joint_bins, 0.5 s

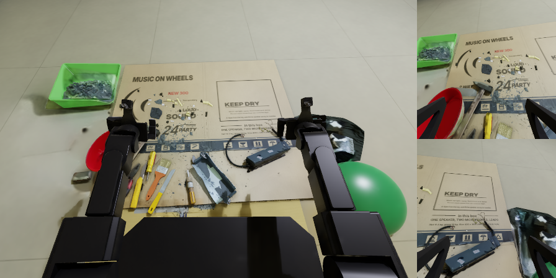R joints -6 8 -1 -81 2 -1 30, 609 -284 358, 84 -12 -53, -4 -99 17, 99. L joints 5 -9 1 83 0 0 -28, 604 279 365, 86 9 -50, 2 -99 -15, 99. Torso joints 256. Base. Camera 218 25 898, 50 0 -86, 0 -100 -1

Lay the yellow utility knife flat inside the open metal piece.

128 127 127 135 129 129 124 253 128 130 130 121 126 126 132 253 134 128 128 128
